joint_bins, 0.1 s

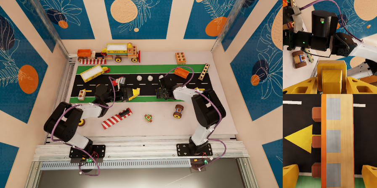R joints 25 100 54 -16 12 20, 366 -172 22, 49 0 -87, 4 -100 3, 76. L joints -27 89 31 61 54 -73, 266 22 206, 16 -99 3, -33 -3 94, 31. Camera -166 -1 943, 50 -1 -87, -1 -100 0

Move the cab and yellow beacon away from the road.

128 128 128 128 128 128 211 128 128 128 128 128 128 0
